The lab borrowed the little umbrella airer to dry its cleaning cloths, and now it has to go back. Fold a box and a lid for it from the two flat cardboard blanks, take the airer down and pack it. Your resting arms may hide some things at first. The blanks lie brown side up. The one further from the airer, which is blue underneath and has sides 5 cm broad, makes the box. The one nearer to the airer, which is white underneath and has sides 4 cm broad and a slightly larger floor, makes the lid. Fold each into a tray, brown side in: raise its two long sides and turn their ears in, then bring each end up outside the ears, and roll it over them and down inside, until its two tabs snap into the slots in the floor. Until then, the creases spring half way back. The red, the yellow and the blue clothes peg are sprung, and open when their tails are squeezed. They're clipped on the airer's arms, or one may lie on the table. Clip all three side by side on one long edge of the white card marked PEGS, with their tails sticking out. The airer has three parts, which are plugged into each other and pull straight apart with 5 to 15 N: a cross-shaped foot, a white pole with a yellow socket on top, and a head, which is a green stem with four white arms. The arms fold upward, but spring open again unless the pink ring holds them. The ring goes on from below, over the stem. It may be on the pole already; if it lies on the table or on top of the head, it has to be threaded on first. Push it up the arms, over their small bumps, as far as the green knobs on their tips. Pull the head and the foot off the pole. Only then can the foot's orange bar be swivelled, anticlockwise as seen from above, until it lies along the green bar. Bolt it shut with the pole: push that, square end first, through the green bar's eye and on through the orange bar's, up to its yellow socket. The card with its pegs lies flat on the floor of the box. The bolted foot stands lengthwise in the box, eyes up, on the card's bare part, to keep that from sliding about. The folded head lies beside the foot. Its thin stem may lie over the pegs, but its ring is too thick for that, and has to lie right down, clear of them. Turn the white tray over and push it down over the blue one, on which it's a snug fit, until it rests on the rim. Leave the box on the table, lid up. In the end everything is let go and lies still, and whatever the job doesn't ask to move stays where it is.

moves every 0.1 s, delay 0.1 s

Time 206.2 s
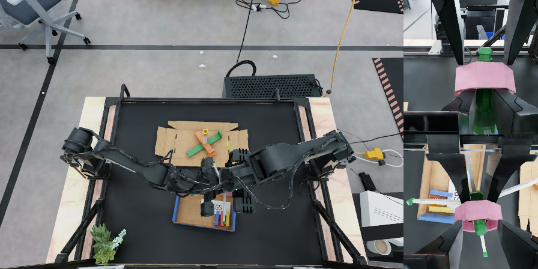C566 R523699291469595501501499600031 L523706290595532500500500400012

R500501500500500500469
R500501500500500500469
R500501500500500500482
R500501500500500500491
R500501500500500499491
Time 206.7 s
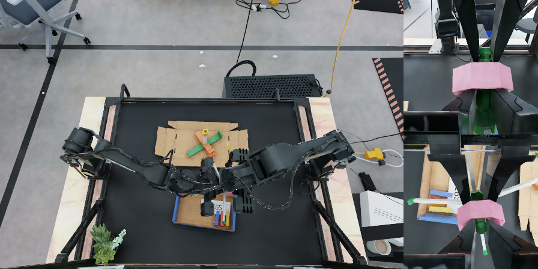C566 R523699291469595501501499600010 L523706290595532500500500400012

R500500500500500500491
L500498499
hold
hold
hold
